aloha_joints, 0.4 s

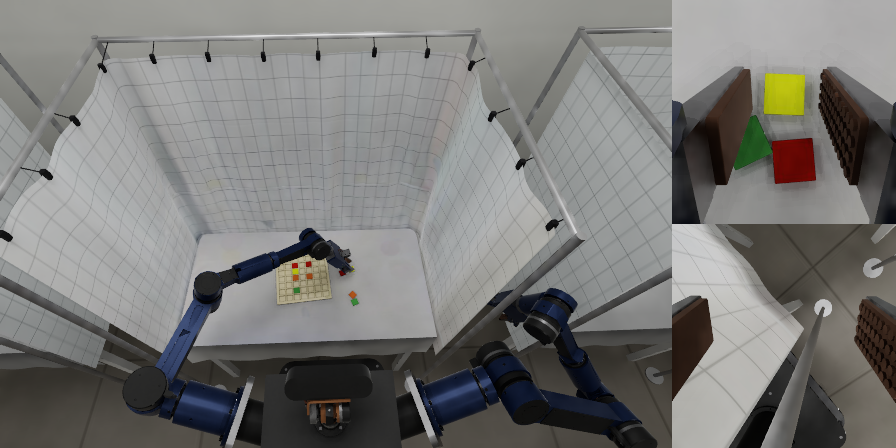R joints 63 -45 -148 -64 -126 -92, 234 -501 303, 28 1 -96, -64 -74 -20, 63. L joints 0 93 -43 -111 49 22, 532 -89 44, 10 -47 -88, -97 -24 2, 32. Camera -118 -6 1337, 55 -2 -83, -4 -100 0
[-0.004, 1.625, -0.743, -1.938, 0.851, 0.391, 0.42, 1.096, -0.784, -2.585, -1.115, -2.199, -1.608, 0.83]

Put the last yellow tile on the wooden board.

[0.006, 1.649, -0.702, -1.965, 0.833, 0.466, 0.44, 1.096, -0.784, -2.585, -1.115, -2.199, -1.608, 0.84]
